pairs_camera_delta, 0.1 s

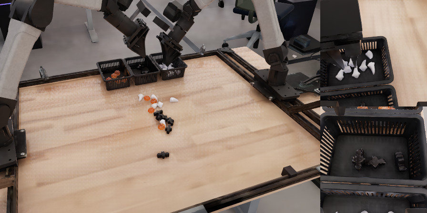R 28 -184 1227, -60 77 22, -38 -52 77, 25. L -69 -201 1113, 70 47 54, 24 57 -79, 27. Camera 595, 0 -82 -57

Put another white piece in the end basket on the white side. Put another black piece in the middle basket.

R: position x=+2 y=-49 z=-39 rotation rx=+1.5 ry=+0.5 rz=+1.7 grip=+1 | L: position x=-9 y=+49 z=-87 rotation rx=+0.2 ry=+15.9 rz=+21.7 grip=+7
